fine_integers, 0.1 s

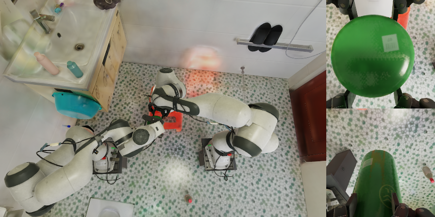R 169 16 701, -38 15 -91, -33 -94 -1, 55. L 72 49 696, 30 -9 -95, -33 -94 -1, 60. Camera -183 -12 1727, 37 -1 -93, -3 -100 0
16941,1616,70089,-29500,5027,6291,5534,7244,4920,69577,30172,-5183,4834,5962

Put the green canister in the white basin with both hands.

18159,796,71663,-29282,5662,6512,5554,10973,3690,71408,29869,-5898,4987,5983
